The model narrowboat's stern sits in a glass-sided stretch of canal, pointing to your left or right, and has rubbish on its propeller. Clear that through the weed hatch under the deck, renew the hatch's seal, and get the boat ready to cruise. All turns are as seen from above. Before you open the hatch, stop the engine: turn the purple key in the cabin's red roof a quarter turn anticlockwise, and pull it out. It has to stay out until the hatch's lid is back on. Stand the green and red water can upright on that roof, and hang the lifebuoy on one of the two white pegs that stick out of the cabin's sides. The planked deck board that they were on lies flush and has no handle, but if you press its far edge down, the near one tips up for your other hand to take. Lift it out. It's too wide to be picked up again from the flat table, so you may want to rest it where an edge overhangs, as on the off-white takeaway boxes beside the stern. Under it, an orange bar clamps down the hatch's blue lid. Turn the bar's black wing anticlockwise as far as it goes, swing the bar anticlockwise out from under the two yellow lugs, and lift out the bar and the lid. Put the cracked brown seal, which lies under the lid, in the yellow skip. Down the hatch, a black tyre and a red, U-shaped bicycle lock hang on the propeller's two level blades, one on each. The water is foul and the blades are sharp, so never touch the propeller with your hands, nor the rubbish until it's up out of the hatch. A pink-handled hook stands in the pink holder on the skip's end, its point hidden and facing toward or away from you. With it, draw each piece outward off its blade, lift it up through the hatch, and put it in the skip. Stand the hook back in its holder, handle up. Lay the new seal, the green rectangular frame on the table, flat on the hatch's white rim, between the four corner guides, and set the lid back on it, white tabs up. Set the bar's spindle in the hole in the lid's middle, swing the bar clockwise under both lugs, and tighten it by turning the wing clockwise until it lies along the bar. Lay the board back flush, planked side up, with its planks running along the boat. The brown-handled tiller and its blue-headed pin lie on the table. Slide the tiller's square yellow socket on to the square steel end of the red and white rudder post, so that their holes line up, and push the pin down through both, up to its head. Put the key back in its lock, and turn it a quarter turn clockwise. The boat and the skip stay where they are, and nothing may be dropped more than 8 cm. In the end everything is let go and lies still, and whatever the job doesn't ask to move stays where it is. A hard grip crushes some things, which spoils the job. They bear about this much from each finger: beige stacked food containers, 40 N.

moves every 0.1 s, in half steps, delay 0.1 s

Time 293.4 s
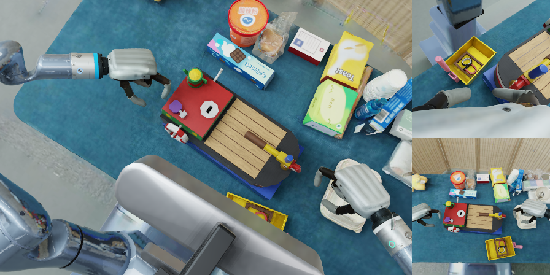C580 R566707250444581483464495593032e580654153 L468713309537556425593487536042e383639285

R533508454512484469500 L527504495471478494505
R532508453512484469500 L526506496471480494505
R530508456510486473505 L525506499473482493505e507512508
R524506462508488479505 L522504498476484496505
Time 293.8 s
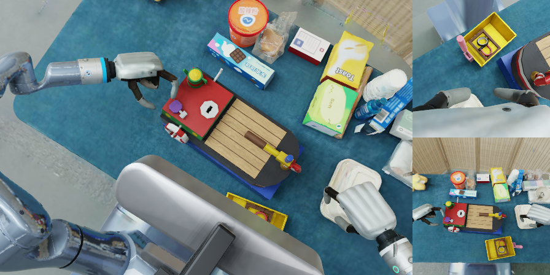C580 R572709241465593485453497588034e578655146 L473714308550538422586492551044e383642285

R520504472508492481500e487516475 L520502498481486495500
R510502485504496491500e491514485 L511502498491492496500
R509500488505496492500 L509502499492494498500
R511502487505494490500 L512500500490494499500
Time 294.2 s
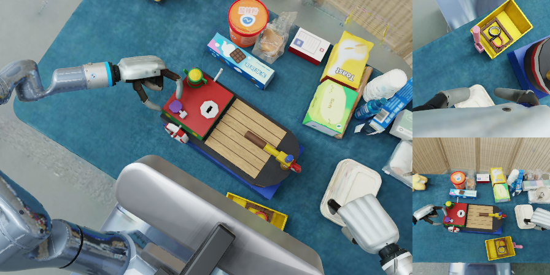C580 R575710236475596487448498585034e576657142 L476715307556529423582496557044e383644286

R510502485504496491500 L512500500492494498500
R509500488503496493500 L509498499493494497500
R509500488503496493500 L509500499492494498500
R510502489503498493500 L507500500492496498500
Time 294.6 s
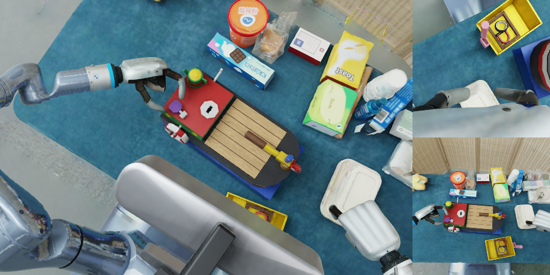C580 R577710233482598489445499584034e575658140 L478715307560524423579499561045e383645286

R508502490502498492500 L509500499493496497500
R507500491503498493500 L506500499495496499500
R504498495
hold
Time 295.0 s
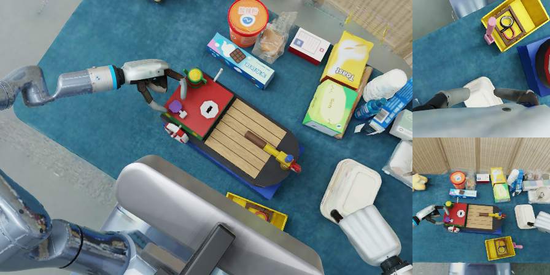C580 R578711232485598490444500583034e574658138 L479715307561521424578500563045e383646286

hold
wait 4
L500512500
L500520500
L501522497
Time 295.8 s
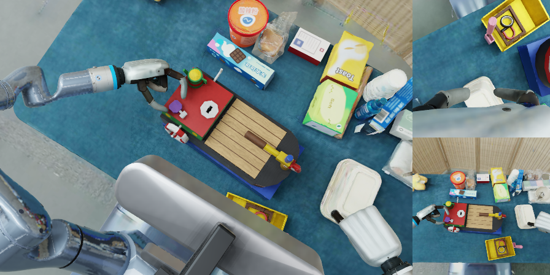C580 R578711232485598490444500583034e574658138 L479717308562521424577500563045e383647286

L501518497500500500496
L501516497
L501516497
L500516496
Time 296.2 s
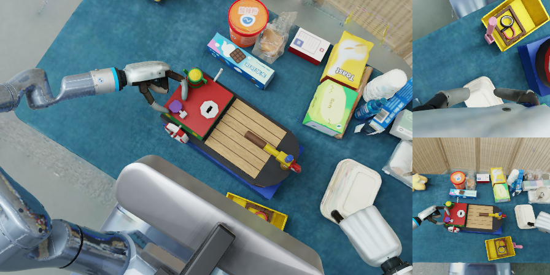C580 R578711232485598490444500583034e574658138 L479720308562520424577500564045e383650286

L498514497
L501508497500500500488
L504504495500500500488
L502502496500500500464
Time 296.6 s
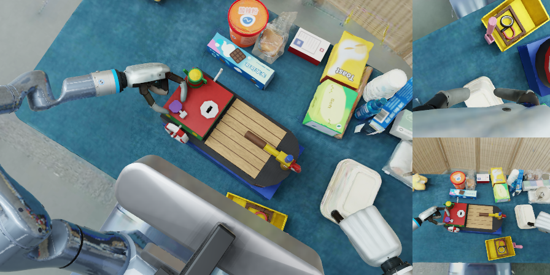C580 R578711232485598490444500583035e574658138 L479721307562520425577500564032e383651286

L501500497500500500469
L499500498500502500476
L500500500502502499476
L501502497503500501476
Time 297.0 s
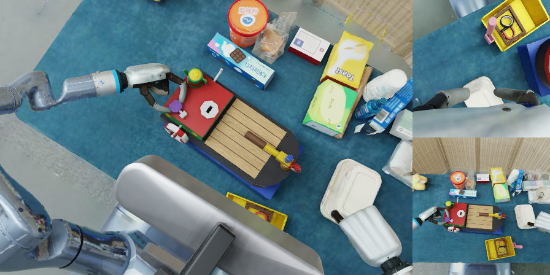C580 R578711232485598490444500583035e574658138 L479721307562521424577500564029e383651286

L501502497
L499500498
hold
hold
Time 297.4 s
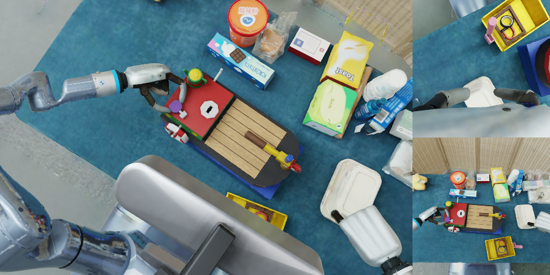C580 R578711232485598490444500583035e574658138 L479721307562521425577500564029e383651286

hold
hold
hold
L502478503503496505490
L505454504508492509490
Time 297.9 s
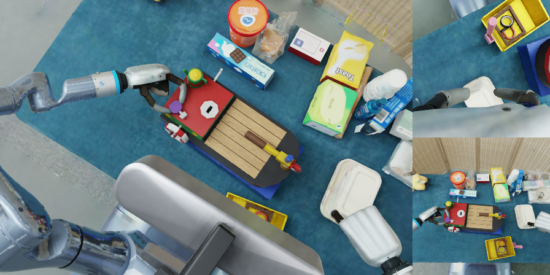C580 R578711232485598490444500583035e574658138 L479720306562523425577501564029e381651284

L508452509514484515490
L506476522513476518490
L501484506503482512490
L504482495501482513490e533418524
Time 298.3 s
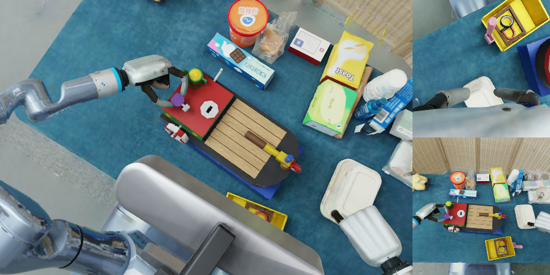C580 R578711232485598490444500583035e574658138 L481714309566539435570501572029e377645280

L512480500511476519490e590346567
L507480531519472531490e617332567
L495488550521472543490e625346544
L495490543514480547490e622362517
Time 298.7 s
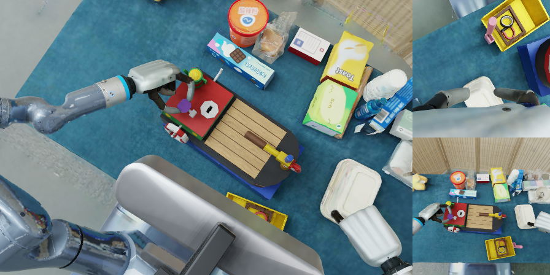C580 R578711232485598490444500583035e574658138 L484710307563553443565504576029e389629284

L507484524505488544490
L518484506504490537490
L518488499505488535490
L515492498509482530490
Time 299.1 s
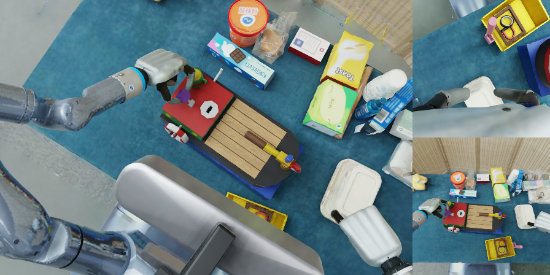C580 R578711232485598490444500583035e574658138 L485709310547573451555519581029e412610284

L516492500514480527490
L514496496520482525490
L515496498528484523490
L514498496533494520490
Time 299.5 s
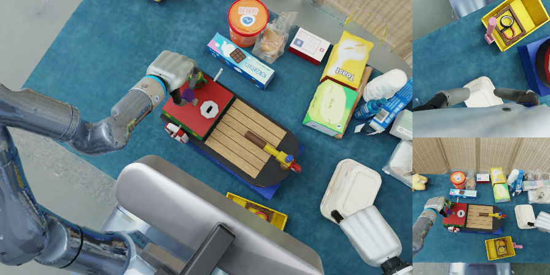C580 R578711232485598490444500583035e574658138 L489708310537588471540514591029e435606281

L517498494535502519490
L521498492532512518490
L523498491529518517490
L524500493523518523490
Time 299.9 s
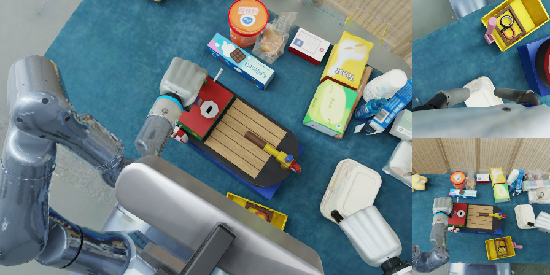C580 R578711232485598490444500583035e574658138 L492708308525596486545501589029e451610277

L525500492519514531490
L526500489515510533490
L524502486515510533490
L524504486512508532490
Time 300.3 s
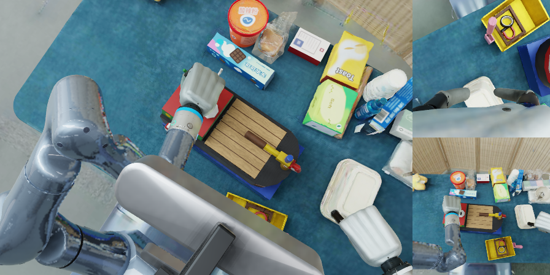C580 R578711232485598490444500583035e574658138 L497708306500600498553502585029e462613270

L522504487512508532490
L515502491509504518490
L508508493504502507490
L502510499503500505490
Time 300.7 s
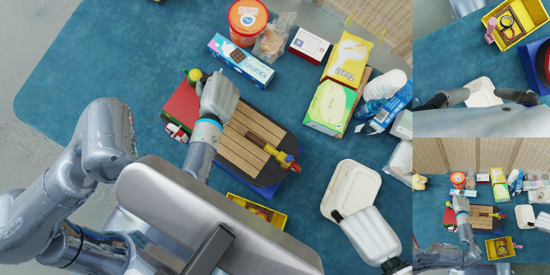C580 R578711232485598490444500583035e574658138 L500709305485599504556505583029e469616265

L502512499504502507490
L503512501504502507490
L504512500503502505490
L504512500503500505490
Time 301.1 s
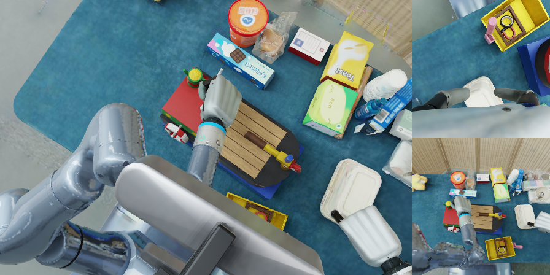C580 R578711232485598490444500583035e574658138 L501712304481598506557506582029e472618264

L503506501
hold
hold
hold
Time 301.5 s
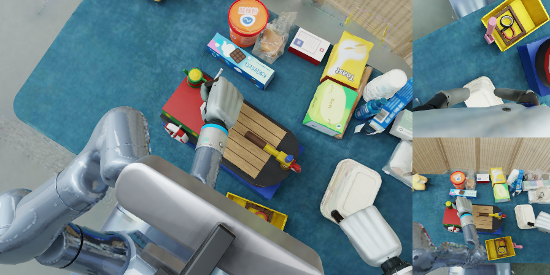C580 R578711232485598490444500583035e574658138 L501712304479598507556506582029e473620263

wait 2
L500504500501500502490
L500510500504498502490
L500510500
L499510498
L500512500
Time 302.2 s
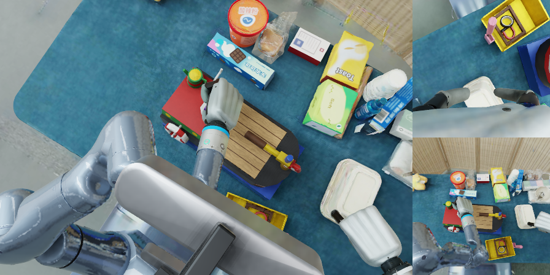C580 R578711232485598490444500583035e574658138 L502714304478597508556506583029e475622262

L498508501
L498504501
hold
hold
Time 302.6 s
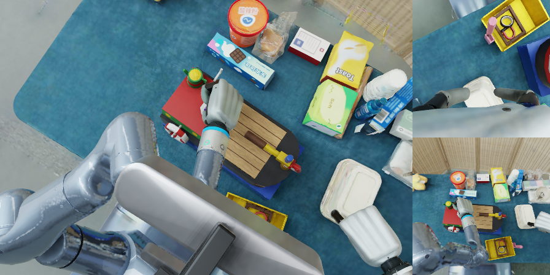C580 R578711232485598490444500583035e574658138 L502715304478597508556505583029e476623262

hold
L498514501
L498524501
L496518498499512498490
L495506496496524493490
L496506493491528493490
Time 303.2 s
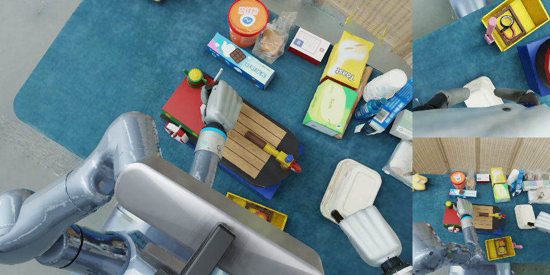C580 R578711232485598490444500583035e574658138 L501717304483598510565504576029e474623265

L497506495491528493490
L497506495491528493490
L497506495491528493490
L498504497491528493490
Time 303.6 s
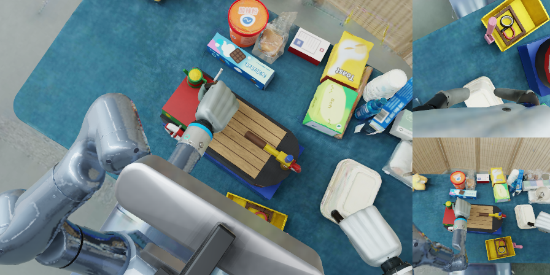C580 R578711232485598490444500583035e574658138 L501717304490599508577503564029e468620270

L498504497491528493490
L496502498486526499490
L496502498481524507490
L497504495483526506490
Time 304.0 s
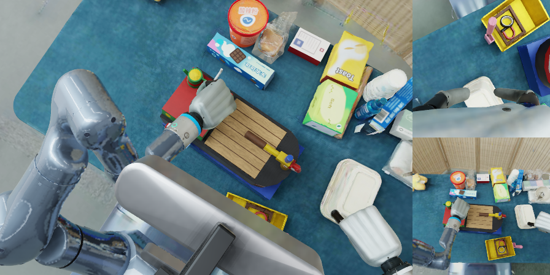C580 R578711232485598490444500583035e574658138 L501717305492600502587507548029e458617278

L496504493485528502490
L497504490491532496490
L497506490495532491490
L498506492503532489490
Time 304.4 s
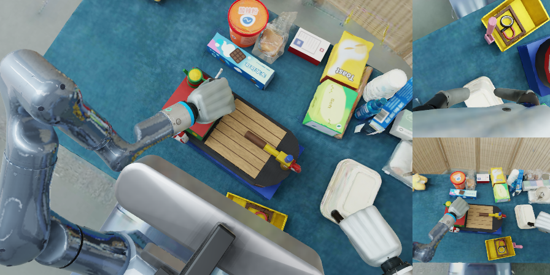C580 R578711232485598490444500583035e574658138 L501717305495600498596506529029e444615285

L498506492510530489490
L497506495508528493490
L496506498503526498490
L496506498501526502490
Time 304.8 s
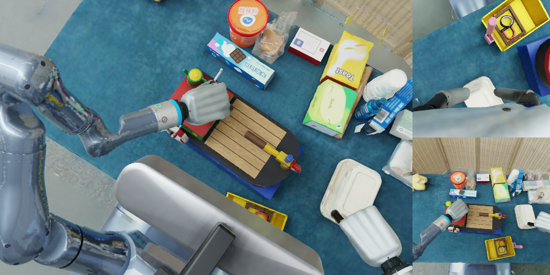C580 R578711232485598490444500583035e574658138 L500717305501600504600499507029e434619291

L495506499499526503490
L493506497501526502490
L495506496502524503490
L495506496500524504490
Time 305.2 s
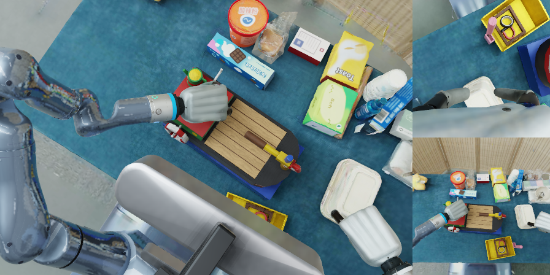C580 R578711232485598490444500583035e574658138 L500717305502600504600499492029e429619292

L495506496499526503490
L494506494503528501490
L495506491505528501490
L495506491506530499490
